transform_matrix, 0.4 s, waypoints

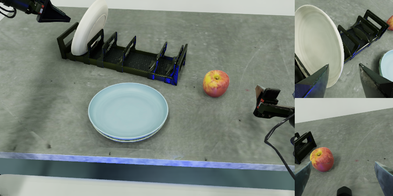R 237 -271 128, 96 13 -25, 8 -98 -20, 88. L 428 243 186, 36 -73 -58, -82 -55 17, 41. Camera -150 2 474, 71 2 -70, 5 -100 2
right matrix: 0.266 0.079 0.961 0.237 -0.168 -0.978 0.127 -0.271 0.949 -0.195 -0.246 0.128; gripper: 0.088
left matrix: 0.440 -0.821 0.363 0.428 -0.418 -0.545 -0.726 0.243 0.795 0.168 -0.583 0.186; gripper: 0.041

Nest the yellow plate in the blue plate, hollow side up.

right matrix: 0.267 0.079 0.961 0.237 -0.168 -0.978 0.127 -0.271 0.949 -0.195 -0.247 0.128
left matrix: 0.471 -0.844 0.255 0.448 -0.460 -0.483 -0.745 0.206 0.752 0.234 -0.616 0.151; gripper: 0.045
